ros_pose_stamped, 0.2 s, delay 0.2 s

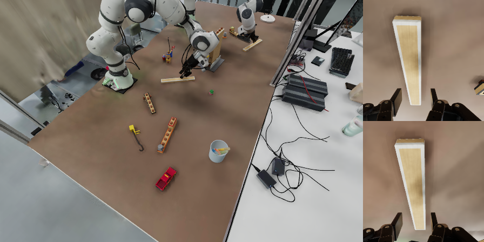R 361 -286 54, -50 -36 -79, 59 -81 0, 49. L 688 413 59, 20 58 -79, -95 31 -2, 48. Camera 850 -1135 850, -29 50 -82, 87 49 -1
right_pose: {position: {x: 0.3614, y: -0.2863, z: 0.0539}, orientation: {x: 0.899, y: 0.291, z: -0.311, w: 0.099}}
right_gripper: {position: 0.0489}
left_pose: {position: {x: 0.6883, y: 0.4131, z: 0.0594}, orientation: {x: -0.557, y: 0.765, z: 0.184, w: 0.267}}
left_gripper: {position: 0.0483}

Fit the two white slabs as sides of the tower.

right_pose: {position: {x: 0.3614, y: -0.2862, z: 0.0538}, orientation: {x: 0.900, y: 0.291, z: -0.310, w: 0.099}}
right_gripper: {position: 0.0493}
left_pose: {position: {x: 0.6991, y: 0.4148, z: 0.0535}, orientation: {x: -0.541, y: 0.776, z: 0.187, w: 0.266}}
left_gripper: {position: 0.0477}
